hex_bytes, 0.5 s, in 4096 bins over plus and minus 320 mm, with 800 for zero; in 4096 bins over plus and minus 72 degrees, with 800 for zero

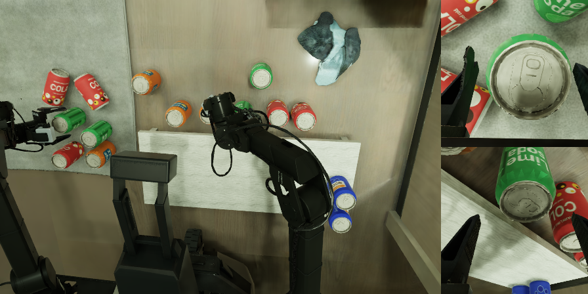R -41 870 -267, 11 99 -11, 71 0 71, 88. L -624 924 -303, 50 86 0, 0 0 -100, 88. Camera 1014, -11 92 -37, 99 11 0

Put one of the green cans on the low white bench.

8008008008008008001FE8038017F9805807806AA6
